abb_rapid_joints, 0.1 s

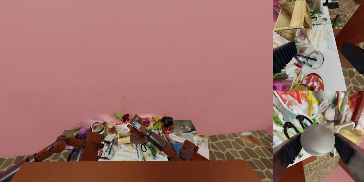R joints 131 -106 -140 -62 1 120 43, 335 -105 92, 3 -48 -88, 3 -88 48, 58. L joints -81 -54 129 -126 -51 59 46, 272 200 136, 3 -71 -71, -100 -4 0, 88. Torso joints 90. Base. Camera 55 1 871, 75 -1 -66, -1 -100 1
T_ROB_R: MoveAbsJ [130.9,-105.6,-140.2,-62.1,0.7,120.5,42.5], vmax, fine, tool0;
T_ROB_R: g_MoveTo 57.7;
T_ROB_L: MoveAbsJ [-80.6,-53.6,129.0,-125.6,-51.3,59.2,45.9], vmax, fine, tool0;
T_ROB_L: g_MoveTo 87.9;
Set_torso [90.0];
Set_base [0.0,0.0,0.0];

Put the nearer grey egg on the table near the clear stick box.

T_ROB_R: MoveAbsJ [129.7,-105.0,-139.6,-64.3,1.2,121.0,43.2], vmax, fine, tool0;
T_ROB_R: g_MoveTo 53.9;
T_ROB_L: g_MoveTo 87.7;
